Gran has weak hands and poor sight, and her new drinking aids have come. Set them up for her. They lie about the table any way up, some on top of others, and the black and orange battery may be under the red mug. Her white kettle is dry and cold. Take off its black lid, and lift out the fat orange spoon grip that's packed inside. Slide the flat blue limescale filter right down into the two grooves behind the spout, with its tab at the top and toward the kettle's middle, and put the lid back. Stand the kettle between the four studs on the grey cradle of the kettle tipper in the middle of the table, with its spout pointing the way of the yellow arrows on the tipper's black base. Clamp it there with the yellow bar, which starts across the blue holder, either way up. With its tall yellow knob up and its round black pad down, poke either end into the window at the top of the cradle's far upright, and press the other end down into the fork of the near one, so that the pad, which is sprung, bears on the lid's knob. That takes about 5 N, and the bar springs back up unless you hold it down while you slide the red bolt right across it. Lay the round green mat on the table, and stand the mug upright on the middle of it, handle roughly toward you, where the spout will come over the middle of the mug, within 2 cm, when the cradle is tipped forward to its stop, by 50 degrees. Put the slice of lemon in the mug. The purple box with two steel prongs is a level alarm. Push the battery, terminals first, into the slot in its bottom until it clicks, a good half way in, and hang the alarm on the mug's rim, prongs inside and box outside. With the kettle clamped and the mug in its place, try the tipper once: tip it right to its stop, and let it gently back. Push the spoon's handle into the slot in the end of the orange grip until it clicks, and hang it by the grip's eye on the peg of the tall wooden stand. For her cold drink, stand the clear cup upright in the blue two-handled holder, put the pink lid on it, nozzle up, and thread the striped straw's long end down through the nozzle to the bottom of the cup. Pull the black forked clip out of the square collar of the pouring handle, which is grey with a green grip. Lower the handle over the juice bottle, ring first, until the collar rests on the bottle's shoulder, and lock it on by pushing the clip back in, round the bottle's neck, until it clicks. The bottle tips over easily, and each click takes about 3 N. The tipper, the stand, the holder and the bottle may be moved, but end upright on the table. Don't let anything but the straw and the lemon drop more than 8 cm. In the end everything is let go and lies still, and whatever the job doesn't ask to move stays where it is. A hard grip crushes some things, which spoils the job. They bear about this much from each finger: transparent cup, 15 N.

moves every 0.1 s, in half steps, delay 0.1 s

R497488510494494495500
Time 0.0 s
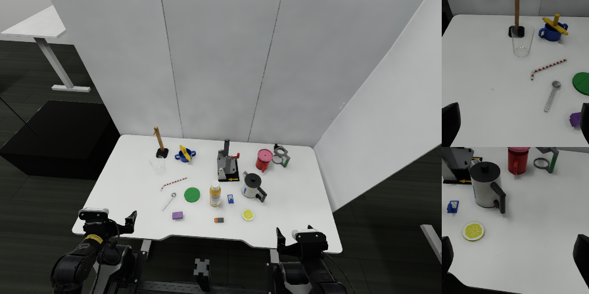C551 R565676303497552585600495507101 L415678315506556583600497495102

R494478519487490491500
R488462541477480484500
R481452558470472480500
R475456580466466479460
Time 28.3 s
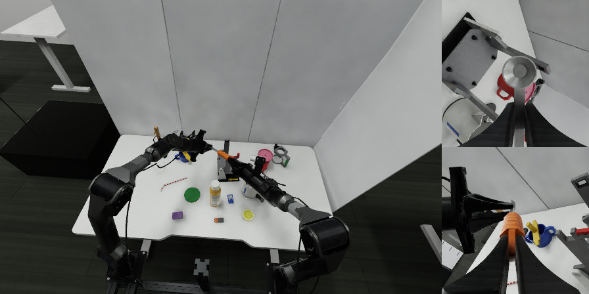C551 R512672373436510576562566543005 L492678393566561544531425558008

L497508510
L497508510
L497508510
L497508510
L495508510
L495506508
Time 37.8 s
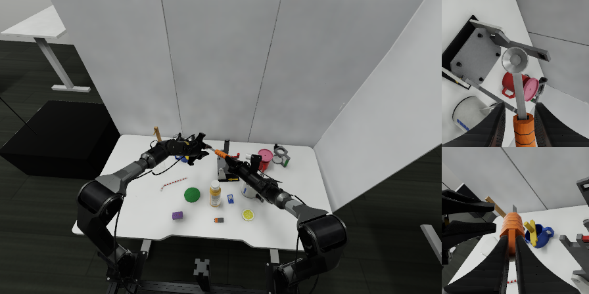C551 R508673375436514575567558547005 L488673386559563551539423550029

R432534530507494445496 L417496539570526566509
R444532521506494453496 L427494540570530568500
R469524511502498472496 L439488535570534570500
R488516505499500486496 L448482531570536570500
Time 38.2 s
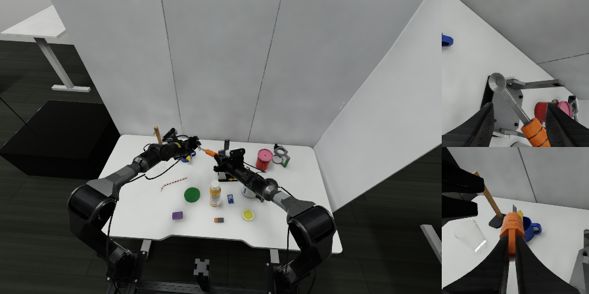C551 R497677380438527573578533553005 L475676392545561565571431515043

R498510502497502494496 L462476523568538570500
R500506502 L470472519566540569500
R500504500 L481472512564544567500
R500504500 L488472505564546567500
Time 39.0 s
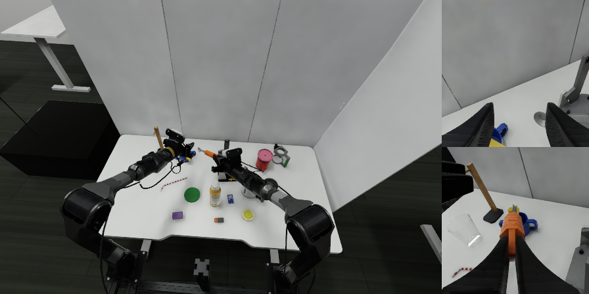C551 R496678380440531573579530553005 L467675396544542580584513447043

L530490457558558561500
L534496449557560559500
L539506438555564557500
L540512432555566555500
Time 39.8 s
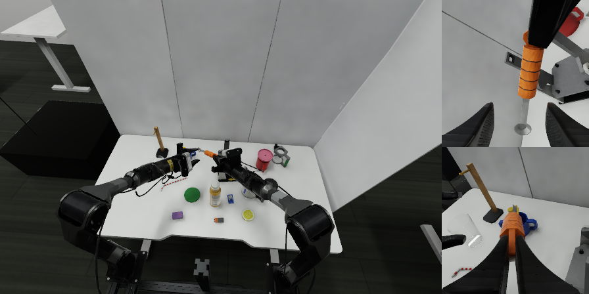C551 R496679380440531573579530553005 L477679381571535561510581442043

L535516509504508504500
L521502508
L508492503
L508490501
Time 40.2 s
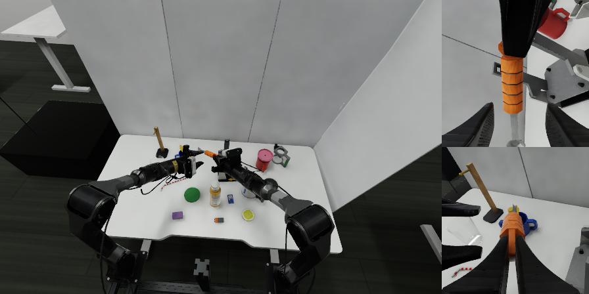C551 R496679380440531573579530553005 L481683381573537557502583444043

L506490501
L506490501
L506492501
L504496500
hold
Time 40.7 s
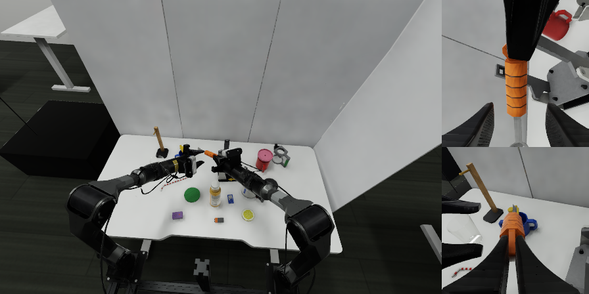C551 R496679380440531573579530553005 L482682382574536557503583445043

hold
hold
hold
L515506513
L532510523
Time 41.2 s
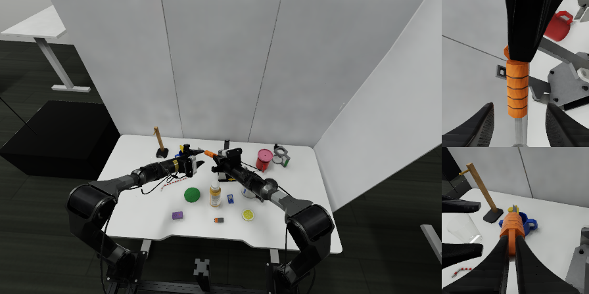C551 R496679380440531573579530553005 L483682382574535557503583445043

L541514531502500500500
L539516533
L526516528
L518514523
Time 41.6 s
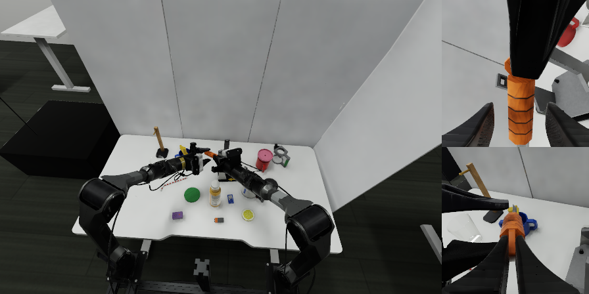C551 R496679380440531573579530553005 L490684386575534557504583445043

L507510513
L501508508
L496506504
L496504502
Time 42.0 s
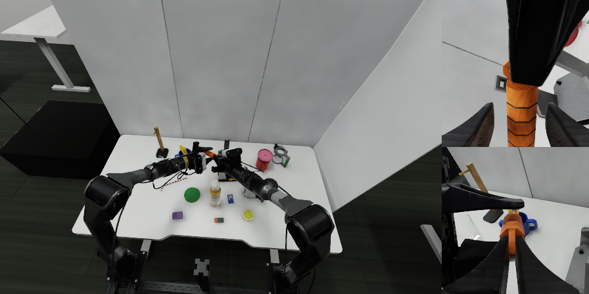C551 R496679380440531573579530553005 L492685388575534557504583445043

L496504502
L496504502
L496502502500498504465
L498502502500498502465
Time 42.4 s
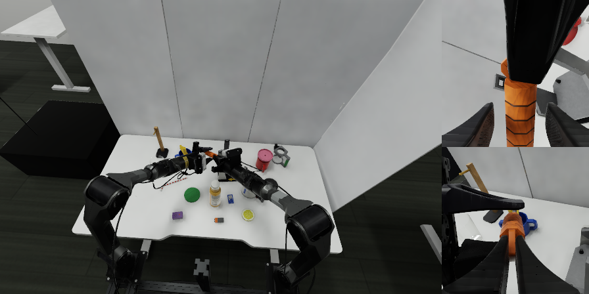C551 R496679380440531573579530553005 L491685388574535557504583445036

L500500500502500502479
L500500500502500500487
L500500500500500500487
L500500500500500500487
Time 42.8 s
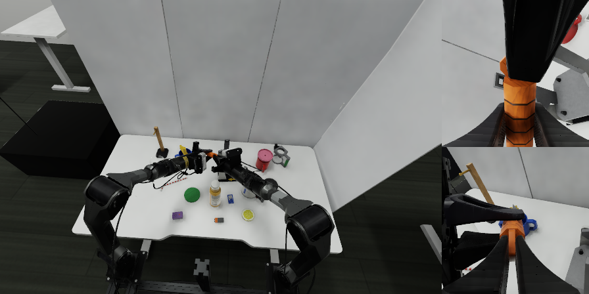C551 R496678380440531574579530553005 L491685389574535558504584445022

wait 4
R498500500500500500517
R498500500500500500517
R500500500500500500512
hold
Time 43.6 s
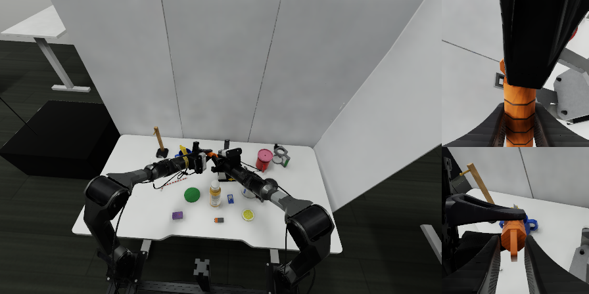C551 R496678380439531573579530553020 L491685389574535558503584446022

hold
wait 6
R515496483 L483506514491490489490
R527488468 L466512529482482475490
R562480450500504498500 L434522554470466456490
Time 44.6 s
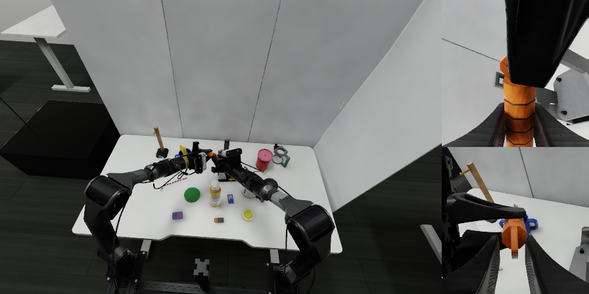C551 R497678379439531573579530553021 L491685389573534559506582444022

R591470444501510494500 L406528572461454445490
R622476467503524486500 L384528578462448437490
R640486492504534478500 L374526577466446437490
R651498507502540472500 L368522570475444438490
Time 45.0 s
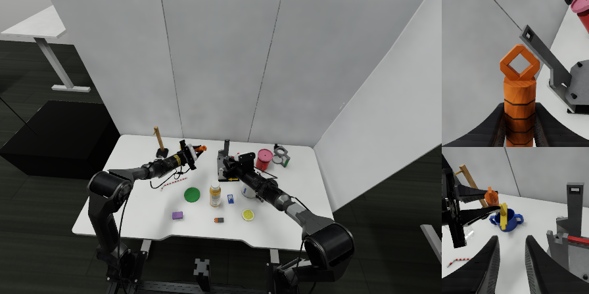C551 R512674373447532578584526547021 L476691400566527570543563435022

R657504506497542470500 L365522566479444440490
R656510496493542470500 L358520556485444443490
R655514487489540471500 L354520549489446445490
R652520471483538471500 L349520537494446450490
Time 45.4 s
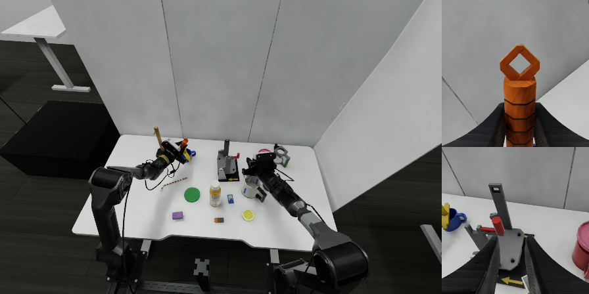C551 R538673374472539588596512525021 L455695411547519586579535449022

R649524457479536472500 L346520531496446452490
R641530440474532474500 L355520521498450458490
R634534426470530477500 L365518512501454464490
R616540406464524483500 L395514511504464474490
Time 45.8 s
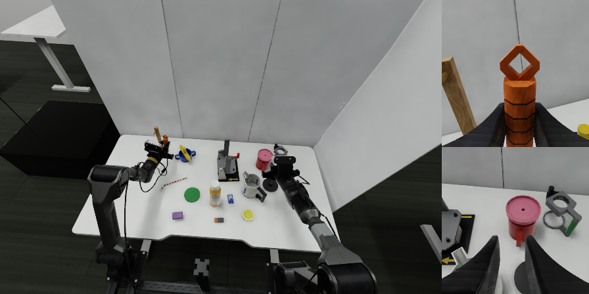C551 R563676367498551586600497504021 L432699416524513596596511475022

R603542391461520487500 L423510515504472482490
R573544373457508494500 L457504510503484490490
R548544361458500500500 L477496508504492496490
R504536361465486509500 L488490505
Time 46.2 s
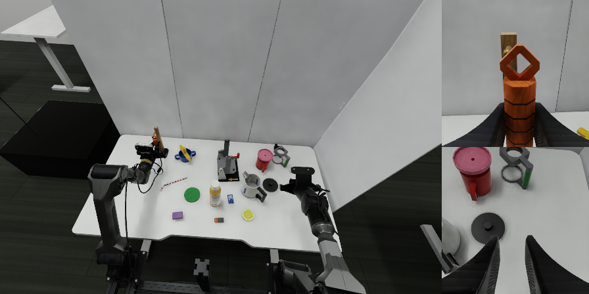C551 R580682349511568573599490494021 L421702417511512599599500489022

R471528368473474514500 L490488503
R445512398485466515500 L492490503
R433500425497464514500 L492490503
R450498458501474510500 L492492503
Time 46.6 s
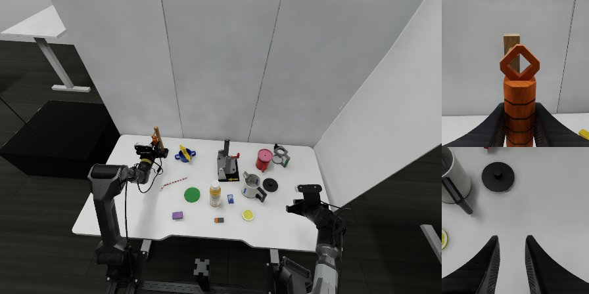C551 R578684330499577563600496506021 L420702418510511599599500490022

R470502480501486506500 L494494503
R487504491500494504500 L496496500
R494506495
R494504495
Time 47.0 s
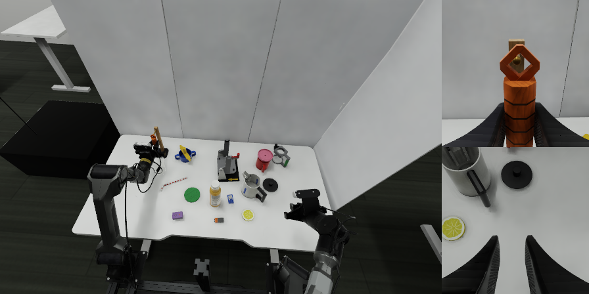C551 R574683326493576565599498514021 L420701418509510599600500491022

R492504497
R494504497
R496502498
hold
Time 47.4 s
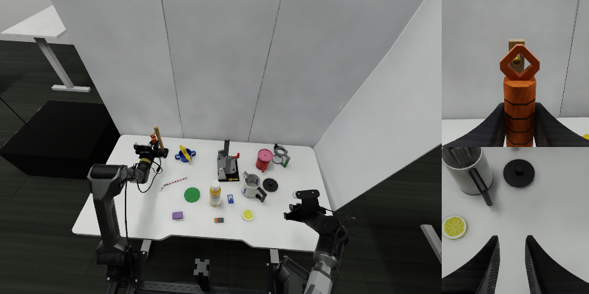C551 R573684326491576564599499514021 L420701418509510599600500491022

hold
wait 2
L502502518
L501506536500502498490
L502508544
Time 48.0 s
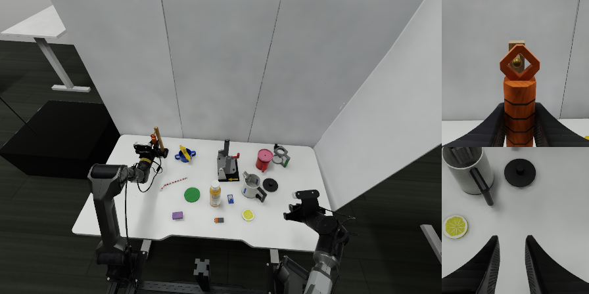C551 R573684326491576564599500514021 L419700420509509599600500491022

L502514542
L505516530
L504516522
L503510512
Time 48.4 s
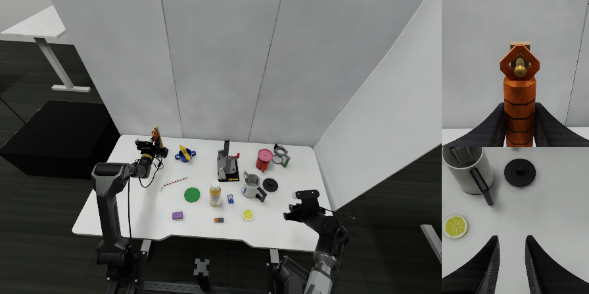C551 R573684326491576564599500514021 L419701426509508599600500491022

L505510506
L504510502
L504508502
L504508502
L504508502
L504506502
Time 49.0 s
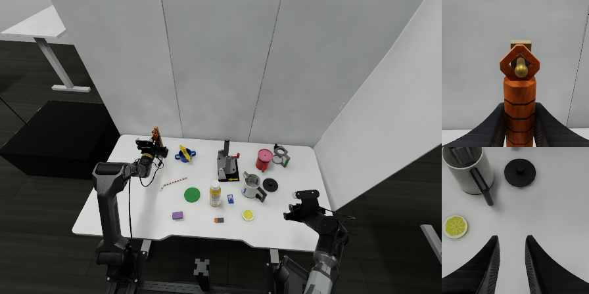C551 R573684326491576564599500514021 L419702427509509599600500491022

L502504500
hold
hold
hold
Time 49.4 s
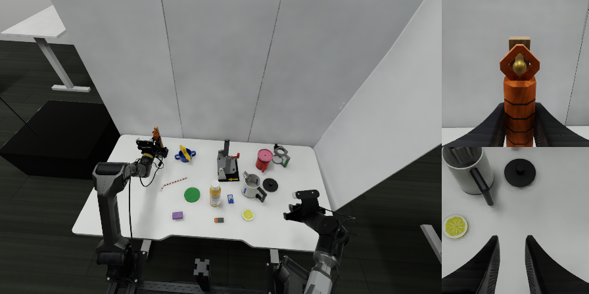C551 R573684326491576564599500514021 L420703427510510599600499490022

hold
L500500500500500500517
L500500500500500500517
L500500500500500500512
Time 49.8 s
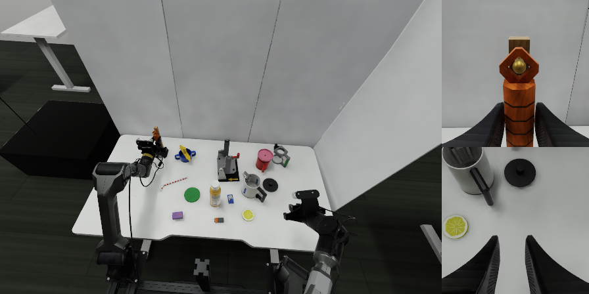C551 R573684326491576564599500514021 L420703427510510599599499490031

hold
hold
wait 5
R484500525506496505500 L498500474
R468500549513492511500 L496498448
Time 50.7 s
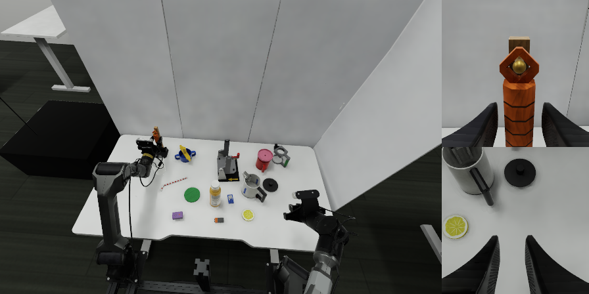C551 R573684326490576564599500515021 L420703427510510599599499490037

R437502582520492520507 L467490417495492506500
R415508604521492528507 L439474401491484513500
R393520604517496533500 L400464408480472524500
R382530597513502533500 L371464421471464531500
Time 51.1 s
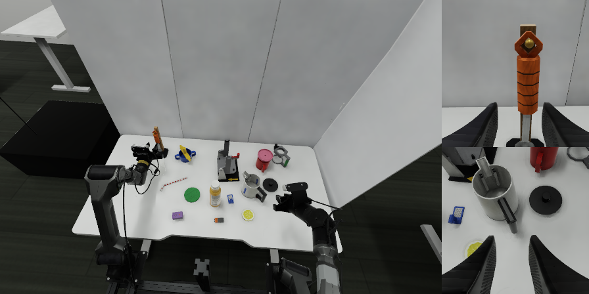C551 R560685338477568570597509523027 L414702414506516599600502494037

R376548571504508528500 L360474416458462528500
R374562551498512522500 L363482405450462524500
R383580520493514513500 L385490381443468515500
R392588499492516503500 L406494366441474509500
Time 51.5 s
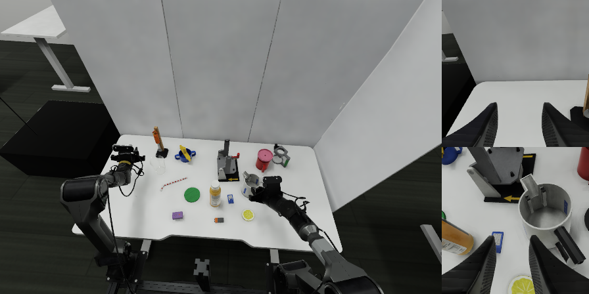C551 R537694349466563570594525523027 L392696400482536592598518512037

R411596474495518488500 L443496348442484497500
R430600456498520476500 L474498340443494491500
R461594447509518463500 L516496338450508482500
R481586445518516456500 L546496341456518478500
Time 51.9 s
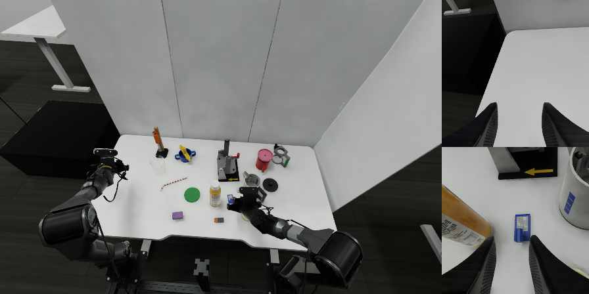C551 R521710343475568569597520516027 L382693376474562574596523514037

R494570482519512466500 L586490356466532473500
R500558522514508479500 L609484366473538468500
R503532530509504491500 L618482383484544473500
R494510523508500497500 L624480397490546475500
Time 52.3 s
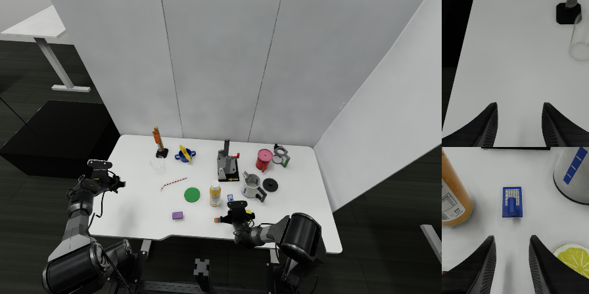C551 R520723339491567574599501511027 L393689352494577564599510497037

R495496514508498499500 L611482418496542480500
R497494512506500499500 L597484435498536482500
R497494510 L561492461501524488500
R499496510 L534498481501512492500
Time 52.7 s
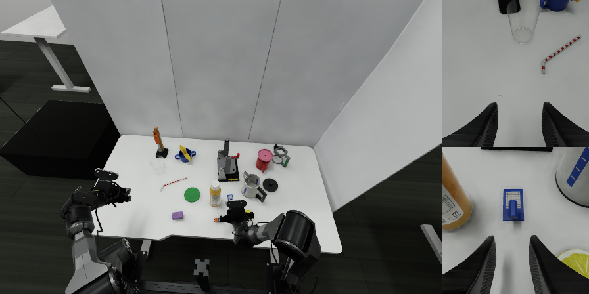C551 R519724340491566575599500511027 L409685339515578561597500476037

R499496508 L517502492502506496500
R499498506 L512504495
L510504497
L510502497
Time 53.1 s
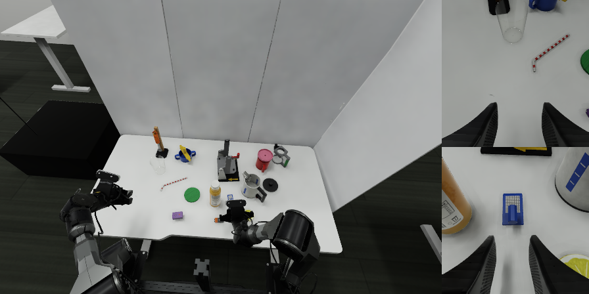C551 R519723341492565576599500511027 L411685338518577561596499473037

L508502497
L506502497
hold
hold
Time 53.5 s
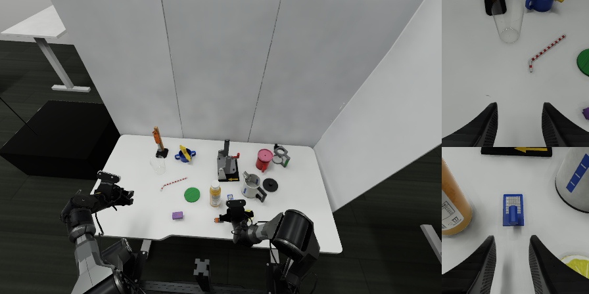C551 R519723341492564576599500511027 L412685338519577561596498472037

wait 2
R498512518
R497524536
R494532547
R492534547502498502500
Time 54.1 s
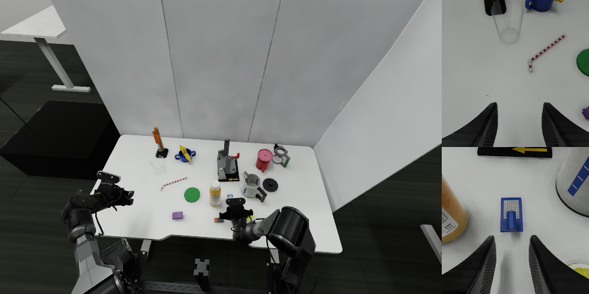C551 R519726345492565576599499511027 L412685338519577561596498472037

R493526537
R494520527
R495508514
R497502506
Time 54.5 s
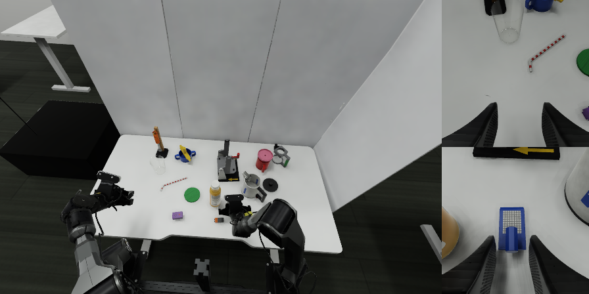C551 R518731351491564576599500511027 L412685338519577561596498472037

hold
hold
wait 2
R500500500500500500473
R500500500500500500473
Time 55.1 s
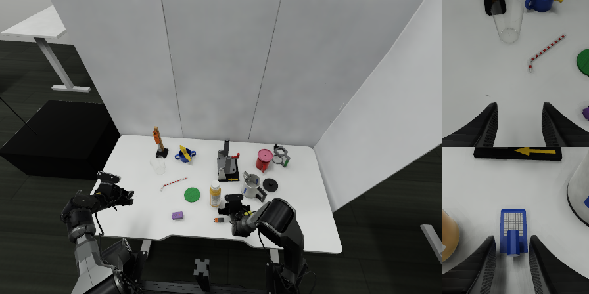C551 R518731351491564576599500512020 L412685338519577561596498472037

R500500500500500500488
R500500500500500500492
R500500500500500500492
R500500500500500500492
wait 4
R502476500498502502492
R504452502497504506492
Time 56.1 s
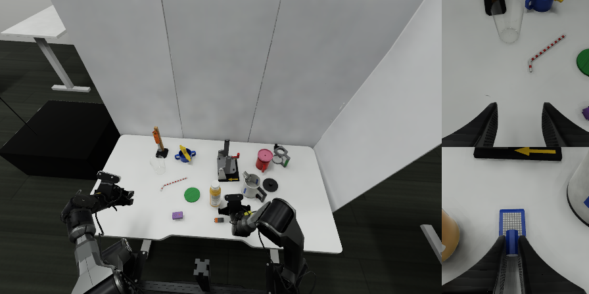C551 R518731351491564576599500512009 L412685338519577561596498472037

R508446503487522531492
R512456505475538554492
R514472505466550573492
R512480503463554582492
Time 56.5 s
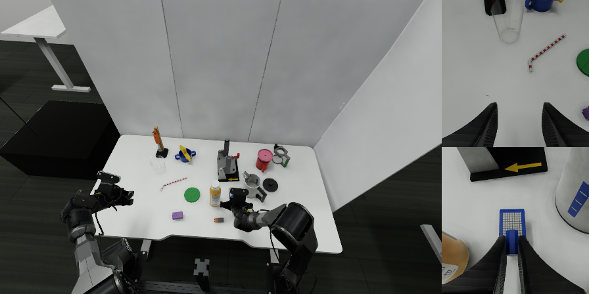C551 R520723353490567573598519496009 L412685338519577561596498472037

R512480501463558583492
R510476501463558582492
R508470505463558580492
R507464507461558580492
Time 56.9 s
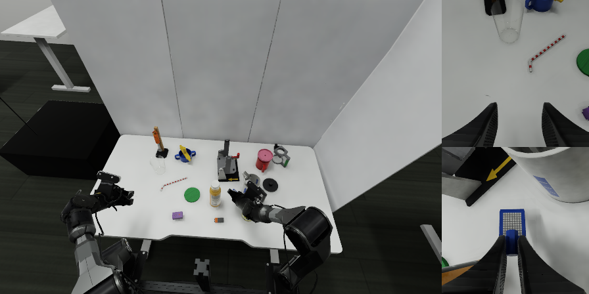C551 R523720354482574565572554457009 L412685338519577561596498472037

R505456516463560578492
R504452520463562578492
R506444528461564578492
R511440531461566578492
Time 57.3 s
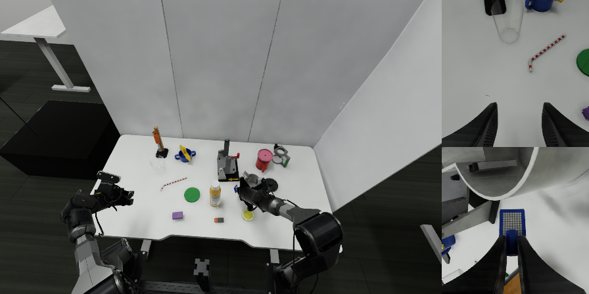C551 R525714359473576559523564427009 L412685338519577561596498472037

R521434532458566572492
R527434530458566570492
R536432525456568566492
R546434520453568564492
